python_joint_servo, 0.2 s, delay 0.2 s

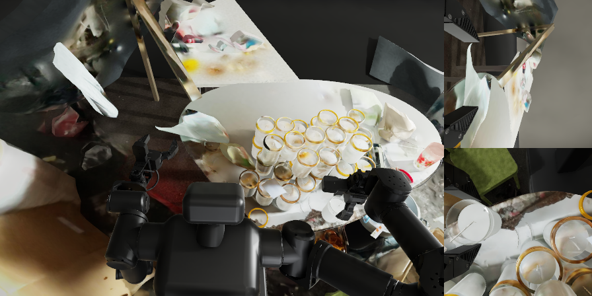R joints 127 -44 -118 -139 -26 13 69, 209 -474 116, -1 0 -100, 100 -10 -1, 78. L joints 6 7 14 -157 13 71 -10, 479 235 159, 96 -14 -26, -14 -99 1, 108. Camera -168 -27 1103, 53 1 -85, 3 -100 1
right.servo_j([2.213, -0.764, -2.059, -2.424, -0.446, 0.218, 1.209])
right.gripper.move(0.078)
left.servo_j([0.109, 0.130, 0.242, -2.742, 0.229, 1.232, -0.168])
left.gripper.move(0.108)

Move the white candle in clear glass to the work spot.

right.servo_j([2.216, -0.775, -2.062, -2.461, -0.430, 0.225, 1.188])
right.gripper.move(0.064)
